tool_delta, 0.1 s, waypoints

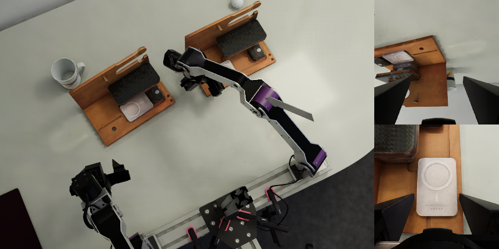R 96 1374 531, 44 86 25, 48 1 -88, 76. L -253 1236 196, -19 71 68, -96 0 -27, 76. Camera 1407, 0 97 25, 100 0 0

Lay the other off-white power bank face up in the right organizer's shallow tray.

R515500474499499501501 L499500500500500500499
